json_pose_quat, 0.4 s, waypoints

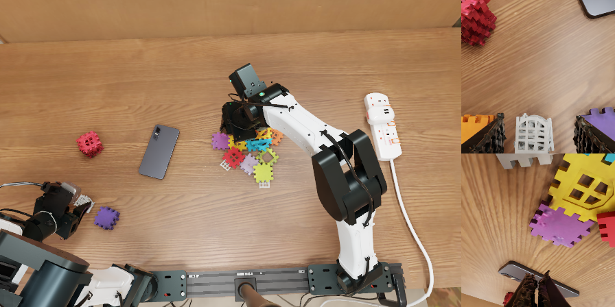R 395 41 73, 6 50 -86, -95 -23 -20, 0. L 212 421 74, 60 -31 -74, -54 -84 -8, 46. Camera 33 32 908, 33 0 -94, -4 -100 -1
{"right": {"position": [0.395, 0.041, 0.073], "rotation": [0.228, -0.774, 0.576, 0.130], "gripper": 0.000}, "left": {"position": [0.212, 0.421, 0.074], "rotation": [0.065, 0.890, -0.278, 0.356], "gripper": 0.046}}

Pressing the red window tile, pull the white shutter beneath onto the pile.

{"right": {"position": [0.369, 0.030, 0.074], "rotation": [0.154, -0.855, 0.467, 0.165]}, "left": {"position": [0.253, 0.264, 0.076], "rotation": [0.107, 0.871, -0.299, 0.375]}}
